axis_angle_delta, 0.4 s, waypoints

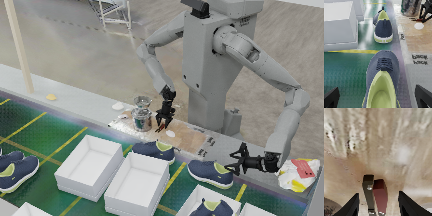R 290 -69 14, 30 10 -95, -44 90 -5, 46. L 264 498 141, 47 -82 -32, -87 -50 0, 89. Camera 1258 1398 1351, -45 -69 -56, -84 55 0

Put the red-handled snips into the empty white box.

right position: -0.1 0.0 0.0; gripper: 0.0
left position: 0.0 0.0 0.0; rotation: -0.93 -0.34 -0.10 0.1; gripper: 9.0
